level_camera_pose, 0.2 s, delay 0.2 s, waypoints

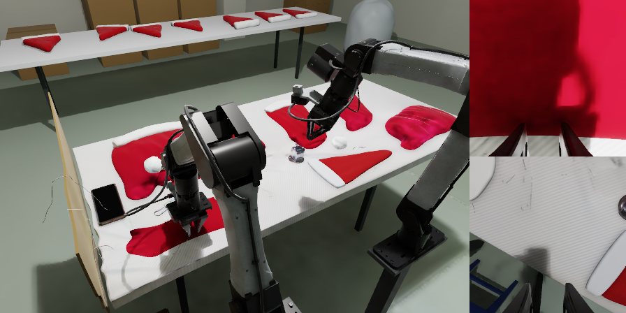R 211 433 731, -31 93 17, 49 1 87, 24. L -115 639 573, 1 100 -2, 87 0 50, 24. Camera 659, 0 57 82, 100 0 0
R553608433469593517549501587024 L471660393501600498587500550024

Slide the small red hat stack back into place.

R553608433469593518550500587025 L471655394501600498586500551025
